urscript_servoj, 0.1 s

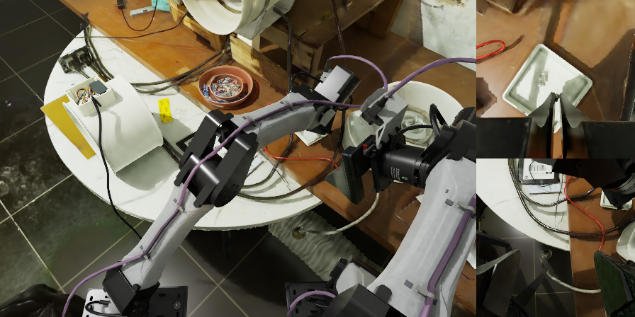R joints -40 55 61 -80 -58 -71, 195 -207 210, 66 56 -51, 65 -76 0, 87. L joints -49 142 124 -31 -18 -20, 430 -224 37, 64 -27 -72, -38 -92 0, 5. Camera -118 5 697, 56 -2 -83, -3 -100 0
servoj([-0.6933, 0.9562, 1.0634, -1.3942, -1.0181, -1.2391]) # right
rq_move(1) # right
servoj([-0.8539, 2.4792, 2.1621, -0.5446, -0.3169, -0.3455]) # left
rq_move(240) # left

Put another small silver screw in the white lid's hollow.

rq_move(0) # right
servoj([-0.8566, 2.4925, 2.1544, -0.4927, -0.3560, -0.3493]) # left
rq_move(255) # left
